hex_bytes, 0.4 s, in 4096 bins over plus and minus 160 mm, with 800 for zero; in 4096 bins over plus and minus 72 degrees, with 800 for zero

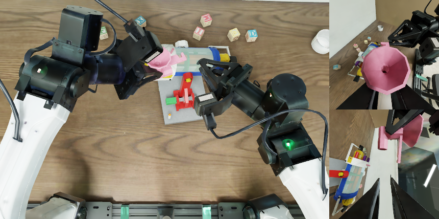R 108 535 278, -68 19 71, -8 -98 18, 21. L -1 526 261, 78 56 27, 39 -11 -91, 20. Camera 856, 3 95 32, 100 -4 0

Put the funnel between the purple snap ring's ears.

84E573A368277FF806C8A60442A9348297A9B02FFF
